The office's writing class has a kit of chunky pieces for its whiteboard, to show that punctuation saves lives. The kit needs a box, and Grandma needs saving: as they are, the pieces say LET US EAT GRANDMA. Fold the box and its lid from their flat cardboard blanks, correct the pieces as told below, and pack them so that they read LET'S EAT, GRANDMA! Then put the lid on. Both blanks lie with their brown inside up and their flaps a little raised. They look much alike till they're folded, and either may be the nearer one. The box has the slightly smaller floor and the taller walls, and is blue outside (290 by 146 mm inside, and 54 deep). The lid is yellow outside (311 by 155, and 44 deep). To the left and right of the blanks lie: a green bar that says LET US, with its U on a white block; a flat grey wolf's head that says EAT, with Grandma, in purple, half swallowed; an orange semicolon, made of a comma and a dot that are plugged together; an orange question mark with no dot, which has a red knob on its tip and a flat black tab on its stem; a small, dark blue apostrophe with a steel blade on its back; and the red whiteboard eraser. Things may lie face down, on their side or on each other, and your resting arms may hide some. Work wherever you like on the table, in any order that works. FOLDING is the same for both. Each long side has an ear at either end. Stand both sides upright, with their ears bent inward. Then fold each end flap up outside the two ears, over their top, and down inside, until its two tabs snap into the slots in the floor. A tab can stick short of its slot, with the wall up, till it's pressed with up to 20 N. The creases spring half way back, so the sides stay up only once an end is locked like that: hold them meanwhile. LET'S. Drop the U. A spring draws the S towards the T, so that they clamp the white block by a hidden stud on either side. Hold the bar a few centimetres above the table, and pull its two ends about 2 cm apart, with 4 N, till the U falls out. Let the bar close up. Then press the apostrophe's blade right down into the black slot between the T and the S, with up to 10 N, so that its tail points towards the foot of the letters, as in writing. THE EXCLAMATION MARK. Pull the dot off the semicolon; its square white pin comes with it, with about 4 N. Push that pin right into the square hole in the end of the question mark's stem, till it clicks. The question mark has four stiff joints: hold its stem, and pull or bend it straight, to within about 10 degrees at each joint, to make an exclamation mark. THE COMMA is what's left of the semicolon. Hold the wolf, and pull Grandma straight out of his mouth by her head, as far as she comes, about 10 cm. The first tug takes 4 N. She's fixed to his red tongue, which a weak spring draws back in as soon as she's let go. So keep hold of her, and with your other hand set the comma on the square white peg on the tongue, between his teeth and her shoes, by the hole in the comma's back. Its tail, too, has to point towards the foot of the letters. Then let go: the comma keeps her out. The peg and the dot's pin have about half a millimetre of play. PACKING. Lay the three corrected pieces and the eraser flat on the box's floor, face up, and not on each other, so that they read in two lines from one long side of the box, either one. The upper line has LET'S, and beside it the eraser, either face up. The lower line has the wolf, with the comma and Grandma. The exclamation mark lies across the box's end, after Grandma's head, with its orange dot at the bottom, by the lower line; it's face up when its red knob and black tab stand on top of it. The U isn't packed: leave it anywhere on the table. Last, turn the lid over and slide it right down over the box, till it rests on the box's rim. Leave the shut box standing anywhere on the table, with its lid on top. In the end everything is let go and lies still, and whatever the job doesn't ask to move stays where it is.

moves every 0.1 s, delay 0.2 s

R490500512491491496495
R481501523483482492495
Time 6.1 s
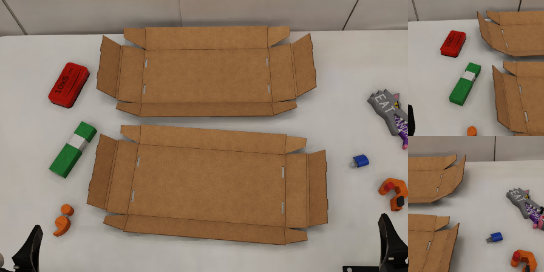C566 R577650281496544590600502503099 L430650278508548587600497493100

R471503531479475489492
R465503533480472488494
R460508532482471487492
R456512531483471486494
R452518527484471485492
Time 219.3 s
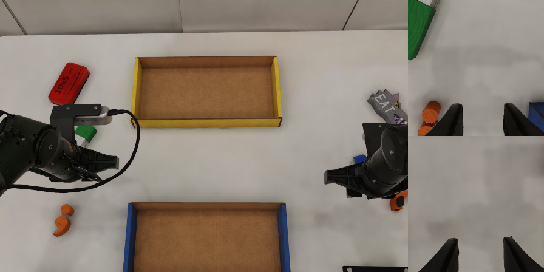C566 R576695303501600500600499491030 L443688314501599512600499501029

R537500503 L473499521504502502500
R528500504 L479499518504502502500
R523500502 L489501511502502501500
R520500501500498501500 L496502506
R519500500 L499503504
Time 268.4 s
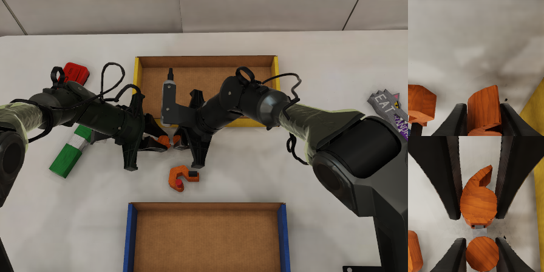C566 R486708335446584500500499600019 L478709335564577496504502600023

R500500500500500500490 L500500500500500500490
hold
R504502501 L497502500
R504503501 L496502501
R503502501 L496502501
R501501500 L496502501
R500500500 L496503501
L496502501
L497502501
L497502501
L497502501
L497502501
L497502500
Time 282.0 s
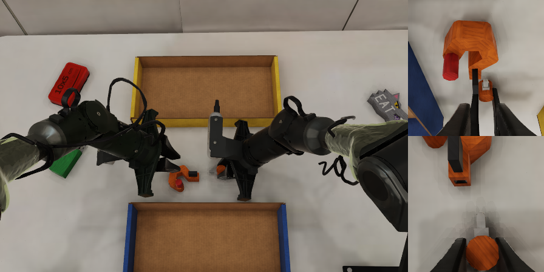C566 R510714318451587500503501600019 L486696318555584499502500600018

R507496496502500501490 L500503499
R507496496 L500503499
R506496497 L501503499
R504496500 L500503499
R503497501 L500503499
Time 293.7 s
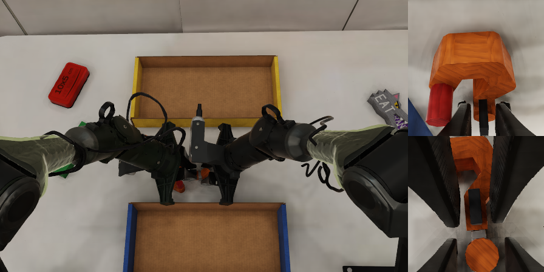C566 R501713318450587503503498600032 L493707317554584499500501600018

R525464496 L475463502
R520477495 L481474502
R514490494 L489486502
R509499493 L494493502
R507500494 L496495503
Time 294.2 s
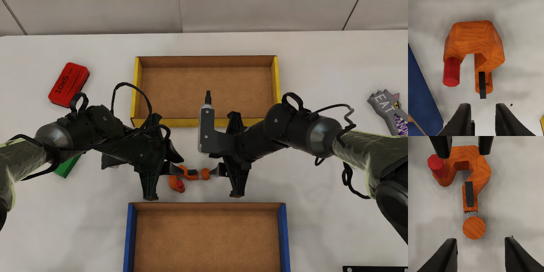C566 R505702319450586504502497600032 L487698317554584499501501600018

R507500495 L497495503
R506500495 L497495503
R506500495 L497495503
R506499495 L497495503
R506500495 L497495503
R506500495 L497496503
R506500495 L498497502
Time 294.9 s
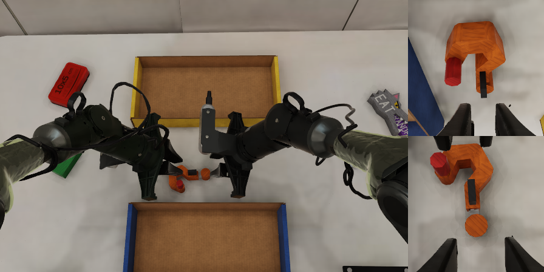C566 R505702319450586503502497600032 L487697318555584499500501600018

R506500495
R506500495
R505500496
R504499498
R502499499
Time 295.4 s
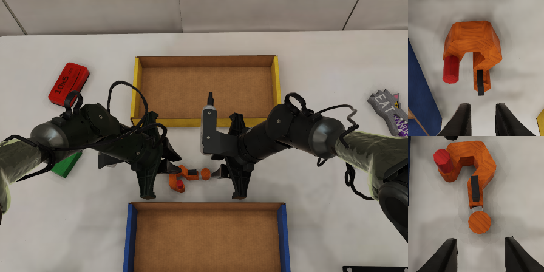C566 R506702318450586502502499600032 L487697318555584500500501600018

hold
hold
hold
R502506501500499492468 L507510500
R503512502500499485468 L514521500
R501510504500499487483 L512520501
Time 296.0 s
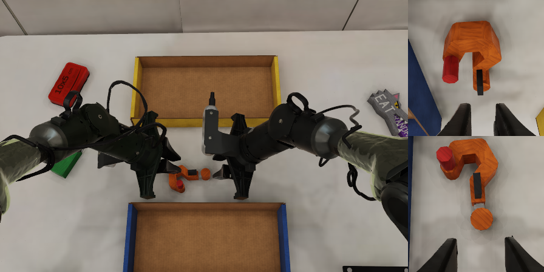C566 R508703317453588502502499600009 L487698318555584499499501600018

R499511503500499487500 L513522501
R498511503500499487500 L512522502
R497512503500500487500 L513523500
R498509503500500491500 L509517501
R497510503500500496500 L507512502
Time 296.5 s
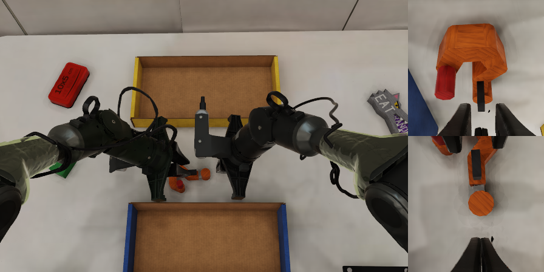C566 R509707318470595501500499600000 L491705318555584499499502600018

R495511502 L505509502
R494511503 L505508502
R494508503 L504506502
R493507504 L504505502
R492508504 L503504502
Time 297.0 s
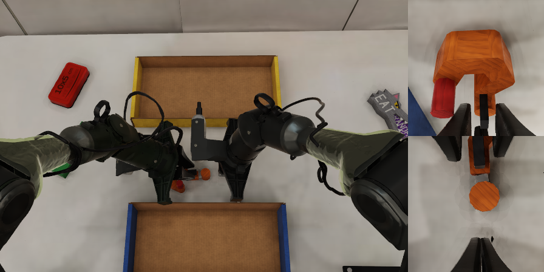C566 R510710317475597499501501600000 L493707318555584499499502600018

R491510503 L503504502
R491511503 L502504502
R492509503 L502504502
R493506503 L502502502501500500482
R494503502 L501502502501500500482
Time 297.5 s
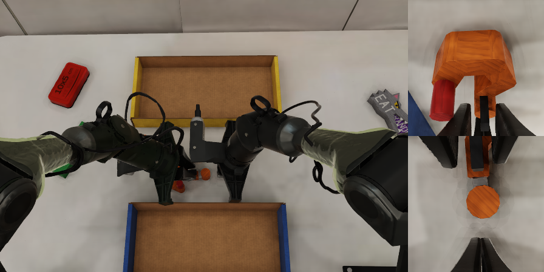C566 R509713318475597499500501600000 L493708318555584499499501600018

R494502502 L501502502501500500495
R494502502 L501502502
R494502502 L501502501
R494502502 L501502501
R494502502 L501502501
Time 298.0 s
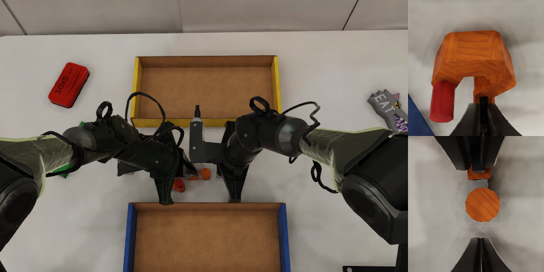C566 R509714318475597499500501600000 L493708318555584500499501600005

R495502502 L501502501
R497501502 L501502501
R498500502 L501502501
R499499502
R499499502 L501502501
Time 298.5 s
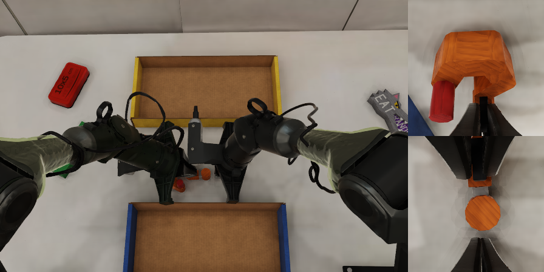C566 R508714318474597500500500600000 L493708318555583500499501600005

R499499502 L501502501
R499499502
R499499502
R499499502
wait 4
R497500500 L499501500
R493500500 L500500500
R494500499
R493500499 L502500500
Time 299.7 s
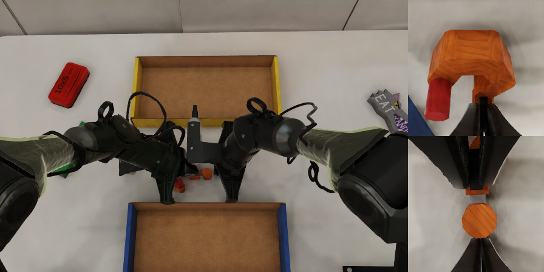C566 R507714318474596500500499600000 L494708318555583500499501600005

R491499498 L505500500
R491499498 L505500500
R488498498 L508500499
R486498498 L510500499
R485498498 L510500499
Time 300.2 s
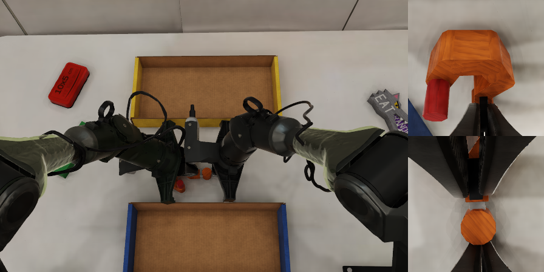C566 R506715319475597500500500600000 L494708318555584500499501600005

R485498498 L510499499
R485498498 L510500499
R485498498 L510500499
R485498498 L510500499
R485498498 L510500499
